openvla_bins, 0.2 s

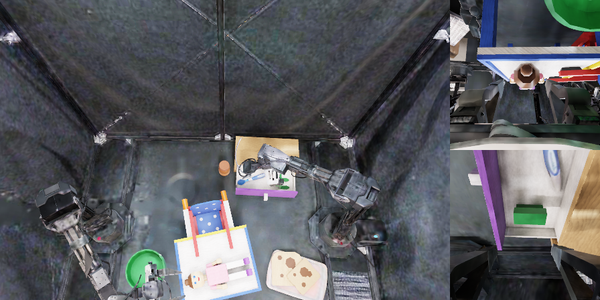R 227 103 1194, 39 43 81, 4 -89 46, 63. L -147 443 964, 84 6 54, -21 -88 42, 64. Camera 1260, 0 -43 -90

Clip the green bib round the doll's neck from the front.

129 133 137 128 128 129 249 128 128 128 128 128 128 253
